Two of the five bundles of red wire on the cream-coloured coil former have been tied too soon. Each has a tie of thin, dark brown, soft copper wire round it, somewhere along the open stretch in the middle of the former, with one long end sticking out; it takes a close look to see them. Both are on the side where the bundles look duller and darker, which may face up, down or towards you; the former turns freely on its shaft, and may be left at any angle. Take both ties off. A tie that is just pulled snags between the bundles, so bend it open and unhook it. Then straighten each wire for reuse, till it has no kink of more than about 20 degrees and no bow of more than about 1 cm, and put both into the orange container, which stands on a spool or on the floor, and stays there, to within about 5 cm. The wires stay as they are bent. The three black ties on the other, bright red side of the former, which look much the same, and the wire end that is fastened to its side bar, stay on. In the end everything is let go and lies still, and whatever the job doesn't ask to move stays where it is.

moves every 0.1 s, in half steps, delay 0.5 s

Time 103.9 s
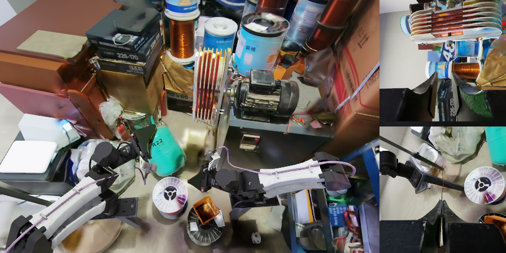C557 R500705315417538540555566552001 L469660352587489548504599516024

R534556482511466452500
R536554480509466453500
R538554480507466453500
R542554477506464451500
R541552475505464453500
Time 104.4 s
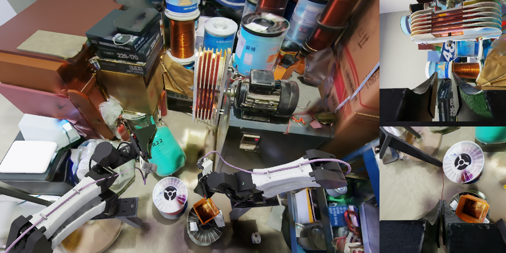C557 R507721310427563527561543567001 L469660352587489548504599516024

R540544477505466457500
R534534484504472465500
R531528486503476470500
R527522491503480473500
R525520491501484476500
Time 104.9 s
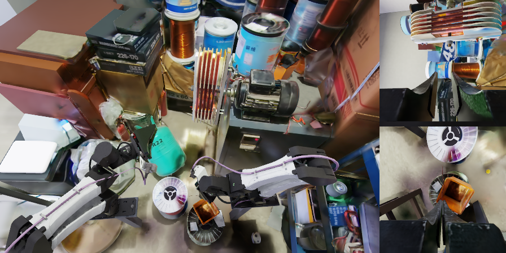C557 R513732306443581517556523580001 L469660352587489548504599516024

R523516493501486478500
R524516495501488478500
R524516495501488478500
R524514495502488480500
R522510497502490482500
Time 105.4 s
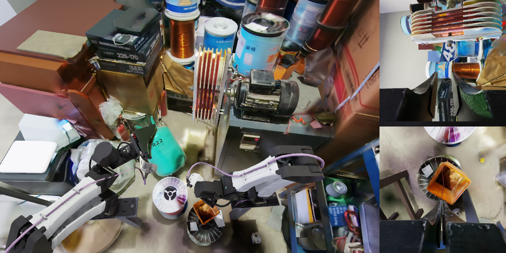C557 R517739302456589510546513588001 L469660352587489548504599516024

R520508498502492484500
R518506500502494486500
R518504502500496486500
R517502504501496488500
R517502504501498488500
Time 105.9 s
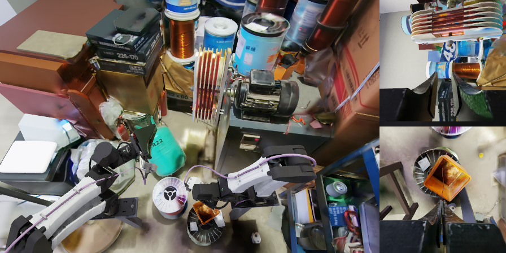C557 R519742301462592508542509590001 L469660352587489548504599516024

R517502504501498488500
R517502504501498488500
R515502504501500490500
R515502504501500492500
R510502503501500494500
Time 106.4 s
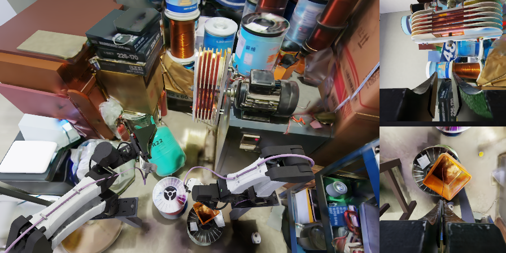C557 R520742300463593508540508591001 L469660352587489548504599516024

R506502503
hold
hold
hold
hold
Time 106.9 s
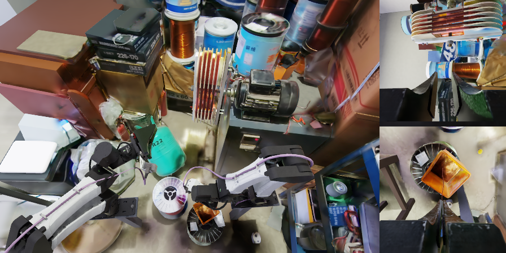C557 R521742300467594507539506592001 L469660352587489548504599516024

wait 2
R500510498
R502520496
R503538494498500500500
R501550492
R503560494496500502500
R503564492496500504500
R493542491497500508500
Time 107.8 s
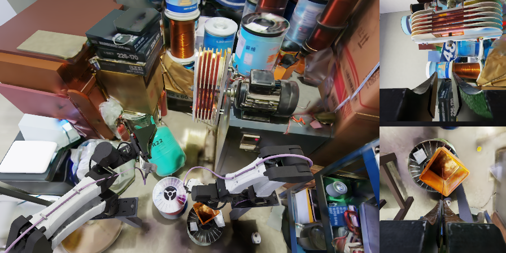C557 R522743301469595508539505592001 L469660352587489548504599516024

R489536491497500510500
R487530493497500512500
R495536494497500508500
R503526494497500506500
R501520494497500506500
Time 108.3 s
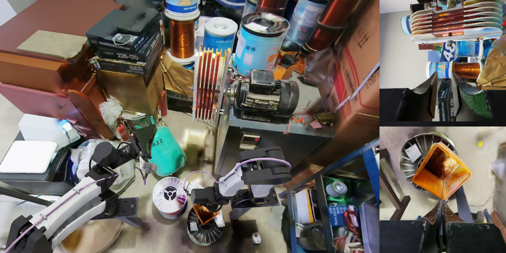C557 R524753301474596508539503592001 L469660352587489548504599516024

R501518494497500506500
R505520493
R509518495
R507518495
R507518495
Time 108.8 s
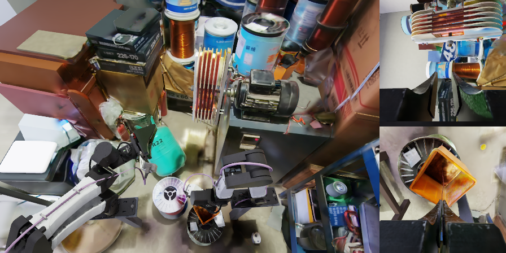C557 R522759300472596507539505592001 L469660352587489548504599516024

R511516495
R509510495
R507506495498500504514
R511504495498500502514
R514504496498500500511
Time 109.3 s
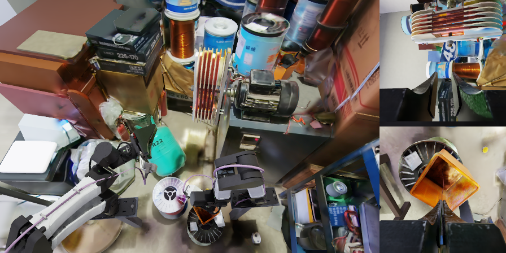C557 R522763300470595507539506592001 L469660352587489548504599516024

R516504496
R518504496
R516504496
R508502497
hold
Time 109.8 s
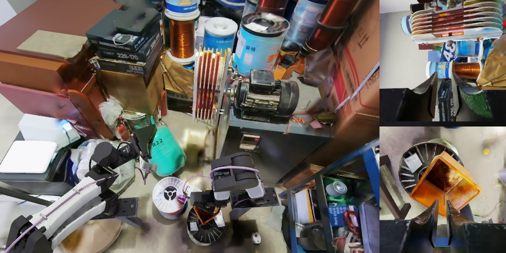C557 R521764300469595506538506592014 L469660352587489548504599516024

hold
hold
hold
hold
R504480500
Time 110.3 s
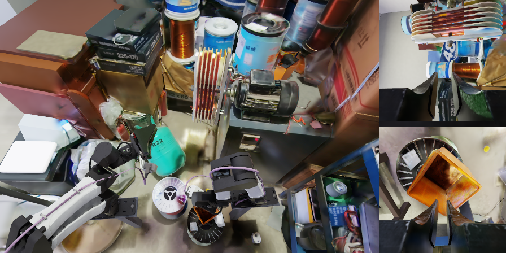C557 R523765300470595506538506592014 L469660352587489548504599516024

R504460500
R506430499
R508412499
R520424500501500494500
R533430508505502487526 L500500500483502490490
R536428514506504485526 L500500500467504480490
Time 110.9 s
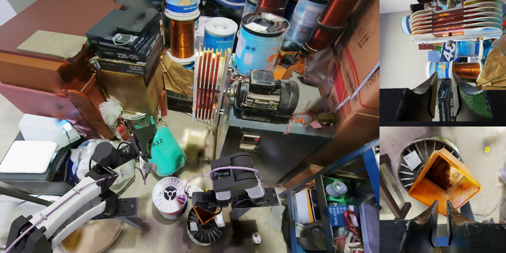C557 R523764300469595506539507592014 L469660352587489548504599516024

R522420520507504491516 L500500500455506475494
R510412533516514500500 L500500502429510460500
R513414545524524501500 L500496502405512447500
R515432545526526499500 L502488500414512452500
R512430555529530503500 L500484500407512446500
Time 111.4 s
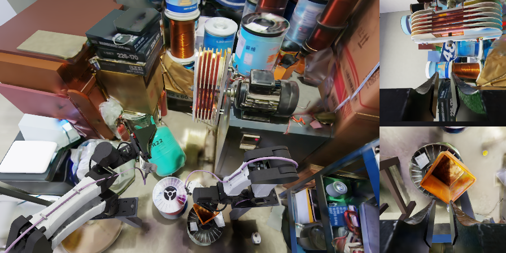C557 R522749300465594506539509592031 L469660352587489548505599514018

R509426559531530505500 L500490498399514443500
R504426556529526509500 L502494496407514448500
R499418559529530511500 L503494494401518445500
R501414564532532512500 L507494491394520440500
R501420560529530511500 L505492491405518447500
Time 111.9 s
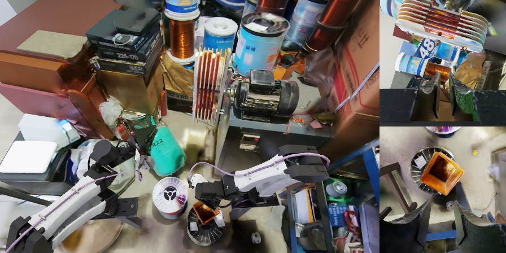C557 R523735303463592515547505588040 L470661352586488549527593474014

R501414564532530512500 L509492491399520445500
R504410568534532512500 L509488491394520440500
R503416562530530513500 L509484491407518446500
R504410566532534514500 L509480491405518443500
R506406570534536514500 L509472489402520437500
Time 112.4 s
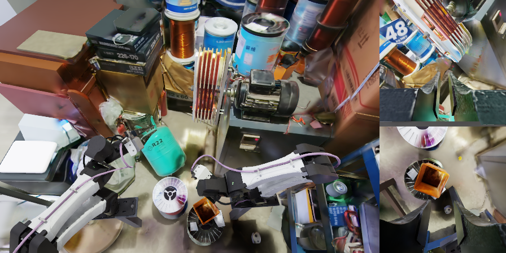C557 R523724311462587532560496580040 L469660352585486551550554432014

R506412566532532514500 L507466491415516443500
R508406570534534516500 L507464491413516442500
R510402571534534516500 L507462491406518438500
R510408565532532514500 L503462494419516443500
R510402565532534516500 L503464494413516442500
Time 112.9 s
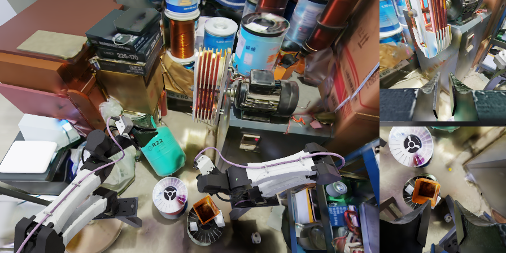C557 R522713319463579549571490569040 L469663351585491552551490415014

R512400569534534516500 L503466492406516438500
R513408563532532514500 L503474494415514445500
R516408567534534512500 L502482496417514447500
R516406571536534512500 L500490496418514449500
R516412567533532510500 L498492498426512456500
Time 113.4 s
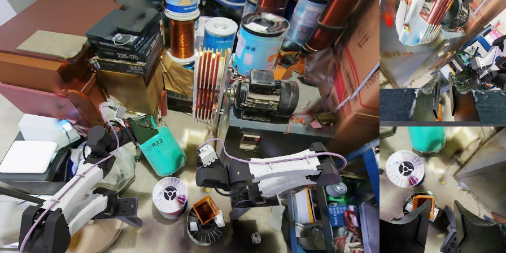C557 R520700327467568565583488555040 L470662352585492552533431435014

R518408570534532512500 L498490498442510464500
R517404575534532512500 L498488498454508471500
R517404577534532512500 L498492500463506478500
R511402579534530514500 L503496506472500485500
R509400581534530514500 L509498509479494492500
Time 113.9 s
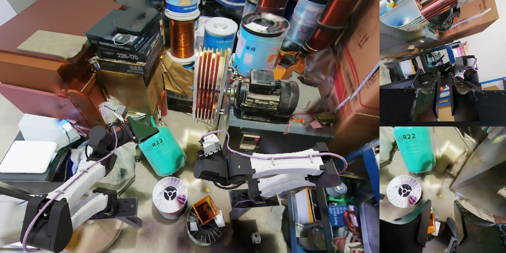C557 R520688337474555579592489538040 L470659351585491551504403476014

R510400583534530514500 L514500513484490498500
R507414562529522511500 L512500513486490498500
R508420555527520511500 L515498522486482502500
R510422551525518511500 L517496528488476503500
R512422555525520511500 L521494528491474505500
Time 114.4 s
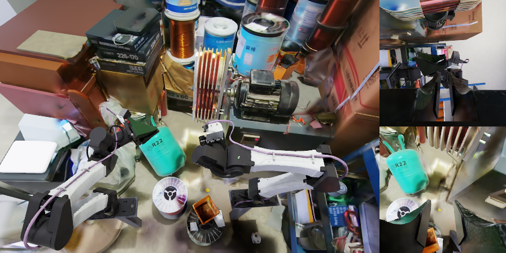C557 R522677348485543589597491521040 L470658351586490551490401498014

R509424547523518509500 L516488530495474507500
R509428541521516510500 L512486535495472507500
R510434535519516510500 L512484535497472506500
R514438531517516508500 L512484531497474506500
R513440527517514508500 L507484529497476506500
